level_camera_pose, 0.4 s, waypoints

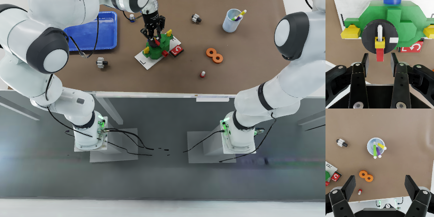R 432 636 832, 0 100 0, 99 0 -15, 88. L -22 855 650, 18 96 -20, 74 0 67, 39. Camera 1001, 1 95 31, 100 -1 0
R608659458500600500599500485088 L495714413518596480574500567039

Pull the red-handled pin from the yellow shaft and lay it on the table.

R608659458500600500599500485089 L496717412518596480574500567039
